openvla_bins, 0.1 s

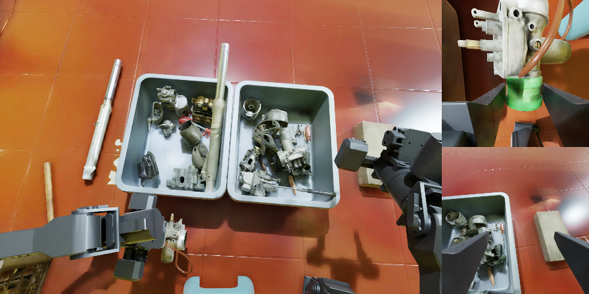R 339 -1 536, 16 -47 87, 98 21 -6, 85. L -182 229 625, 22 37 90, -10 93 -36, 39. Camera 784, 1 -32 -95

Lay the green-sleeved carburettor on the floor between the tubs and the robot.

128 128 128 128 128 128 253 128 132 140 126 125 129 0
